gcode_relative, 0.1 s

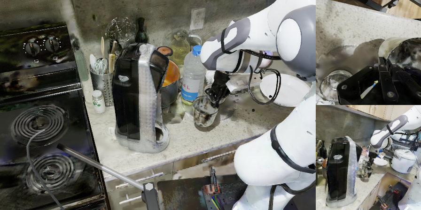R 400 35 120, -4 13 -99, -36 92 13, 7. Camera -357 369 888, 71 -10 -70, -14 -99 1

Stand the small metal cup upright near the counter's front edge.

G91 G1 X-3.3 Y-12.9 Z-1.0 A0.0 B0.3 C0.8 S0.4
